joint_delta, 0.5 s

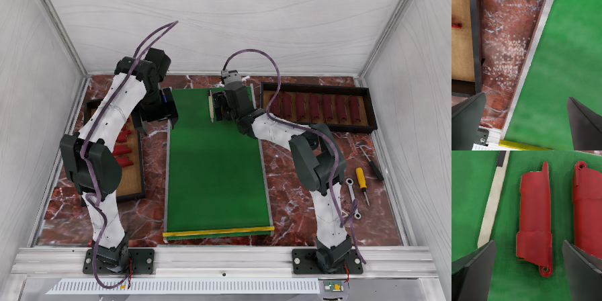R joints 33 122 86 5 14 8, 508 -13 94, 83 26 -49, 30 -95 0, 63. L joints -18 111 112 -80 -8 -35, 359 200 182, 22 8 -97, 31 -95 -1, 74. Camera -182 6 952, 51 -1 -86, 0 -100 1

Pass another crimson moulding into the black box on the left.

R499531465567504503501 L500500500500500500501
